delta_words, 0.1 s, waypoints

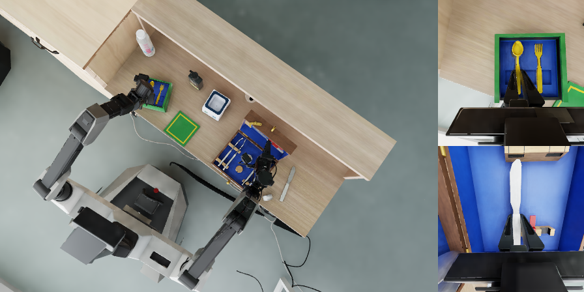R 213 1347 179, 20 5 98, 4 -100 4, 14. L -318 1435 413, 12 85 51, 97 1 -24, 9. Camera 1499, 0 99 12, 100 0 0

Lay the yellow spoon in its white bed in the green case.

R left 5 away 3 tipnear 1 ccw 1 close 14 L left 1 down 4 near 1 tipaway 0 close 9
